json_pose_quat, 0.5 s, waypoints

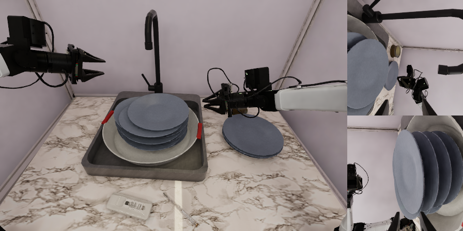R 447 -126 185, 28 90 -33, -6 -33 -94, 23. L 453 236 320, 55 -77 -33, 17 -28 95, 38. Camera -79 1 563, 77 -1 -64, 0 -100 2
{"right": {"position": [0.447, -0.126, 0.185], "rotation": [0.570, -0.808, 0.107, -0.100], "gripper": 0.023}, "left": {"position": [0.453, 0.236, 0.320], "rotation": [0.551, 0.778, 0.240, 0.183], "gripper": 0.038}}

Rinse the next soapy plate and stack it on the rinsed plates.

{"right": {"position": [0.458, -0.097, 0.152], "rotation": [0.555, -0.818, 0.134, -0.073], "gripper": 0.025}, "left": {"rotation": [0.551, 0.778, 0.239, 0.182]}}
